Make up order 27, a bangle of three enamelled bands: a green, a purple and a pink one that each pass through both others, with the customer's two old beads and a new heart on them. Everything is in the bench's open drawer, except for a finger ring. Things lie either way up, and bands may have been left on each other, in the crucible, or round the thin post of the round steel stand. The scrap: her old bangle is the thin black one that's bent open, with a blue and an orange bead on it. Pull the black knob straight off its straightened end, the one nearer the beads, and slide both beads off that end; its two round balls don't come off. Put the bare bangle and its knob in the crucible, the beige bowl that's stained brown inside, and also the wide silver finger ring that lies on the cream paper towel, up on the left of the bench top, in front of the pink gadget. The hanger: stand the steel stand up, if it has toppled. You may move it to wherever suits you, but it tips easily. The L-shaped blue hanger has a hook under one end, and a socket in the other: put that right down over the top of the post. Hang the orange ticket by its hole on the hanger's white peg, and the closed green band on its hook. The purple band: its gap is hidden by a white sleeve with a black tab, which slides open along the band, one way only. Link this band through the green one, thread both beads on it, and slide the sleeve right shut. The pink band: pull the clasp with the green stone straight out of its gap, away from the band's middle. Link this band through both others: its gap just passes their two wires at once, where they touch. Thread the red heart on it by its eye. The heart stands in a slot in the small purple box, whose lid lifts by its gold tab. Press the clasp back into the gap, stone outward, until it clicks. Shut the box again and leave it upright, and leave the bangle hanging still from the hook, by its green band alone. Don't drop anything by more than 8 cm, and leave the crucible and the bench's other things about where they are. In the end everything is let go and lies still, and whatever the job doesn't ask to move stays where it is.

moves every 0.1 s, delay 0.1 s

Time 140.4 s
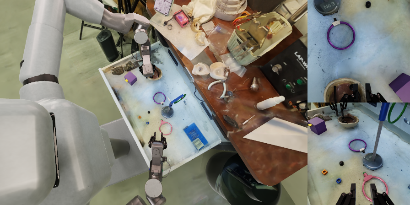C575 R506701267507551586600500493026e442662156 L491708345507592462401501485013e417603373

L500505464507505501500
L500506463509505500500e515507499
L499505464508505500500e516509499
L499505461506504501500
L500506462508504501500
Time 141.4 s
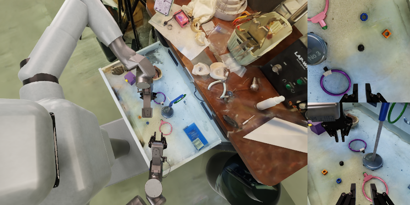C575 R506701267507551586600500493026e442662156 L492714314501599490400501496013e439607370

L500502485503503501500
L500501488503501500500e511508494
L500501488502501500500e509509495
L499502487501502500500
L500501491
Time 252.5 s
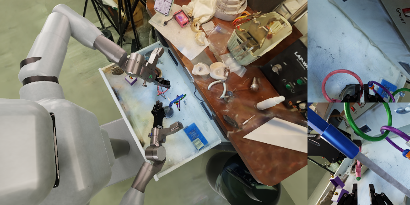C575 R507704310506516599564575484020e469671174 L520697328562579495575440473006e412625369

R494501507501501503500 L502498505499497499494
R495501507 L502499504499498499494e494509496
R495502506501500502500 L502499505499498500494e494512495
R496502506501500502500 L501500503498497500494
R496501506501501502500 L501499503
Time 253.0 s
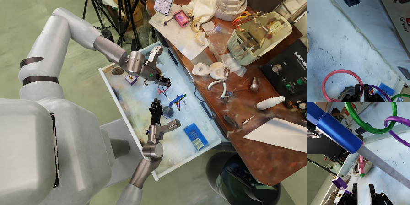C575 R505704313506515599561578484020e467671177 L520697331562578497576439478006e410628368

R496500505e494502506 L501499502
R497501502 L502498501e497508496
Le497508496
hold
hold
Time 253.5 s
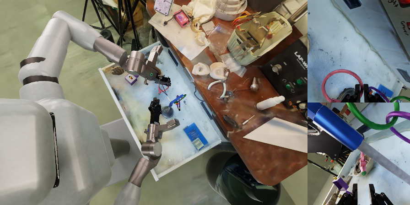C575 R504705314507514599560579484020e465672179 L520697331562578497576439479006e409630367

hold
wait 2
R504499508
R508498514501500501500
R509496515
R508496512
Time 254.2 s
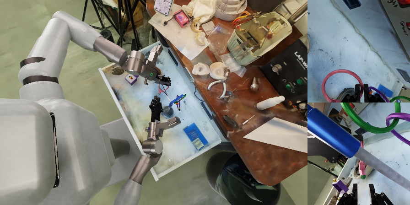C575 R505705317507514599559579485020e466672182 L521696331562578497576438479006e409630367

R505497508
R505498507
R504499507
R504498507
R504498507
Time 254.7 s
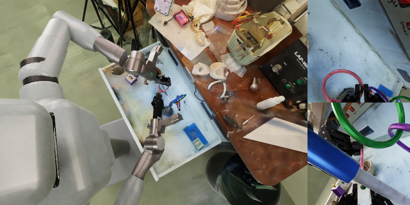C575 R507704321507513599559579485020e468673186 L521696331562578497576438479006e409630367

R504498507
R503498506
R501498503
hold
hold
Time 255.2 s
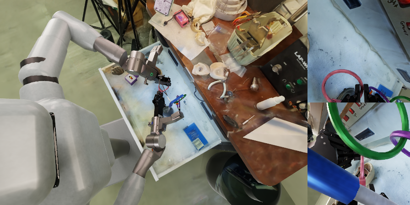C575 R508704323507513599559579485020e469673188 L521696331562578497576438479006e409630367

hold
R500499501500499500480
R500499501500499500480
R501500500500500500489
R501500500500500500490
R500500500500500500490
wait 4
R499501496
R497502493
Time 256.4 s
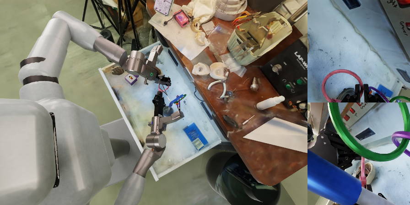C575 R508703323506513599559579486011e469673188 L521696331562578497576438479006e409630367

R496502491
R495503491 L500500503
R496502493 L500500504
R497501494 L500500502
R497500494
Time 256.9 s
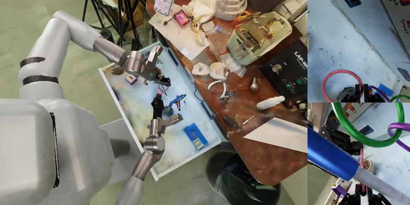C575 R507704320506514599559579485011e468672185 L520697331562578497576439479006e409630367

R497501494
R498500496
R499499498
hold
hold
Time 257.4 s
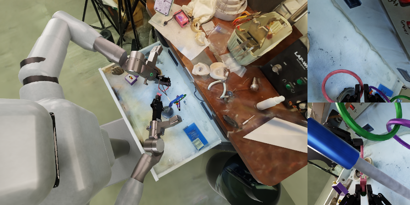C575 R506704318506514599559579485011e467672182 L520697331562578497576439479006e409630367

hold
R490500496500498500490 L491501503505497498494
R480501492500497500490 L482502505509496497494
R469502496500494501490 L473505500510497498494
R462501501500491501490 L473505501511496497494e486501497
R465500503500491500490 L475506499509497498494e488503496
R465500503500492500490 L474507499508497499494
